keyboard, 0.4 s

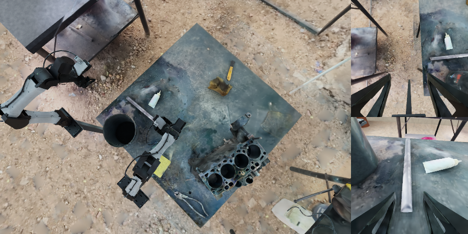R -123 1216 172, -63 56 53, 63 -3 78, 55. L -477 985 391, 37 85 38, 71 0 -70, 74. Camera 1249, 0 99 16, 100 0 0

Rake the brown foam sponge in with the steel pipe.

R> f8 x1 L> f1 x1
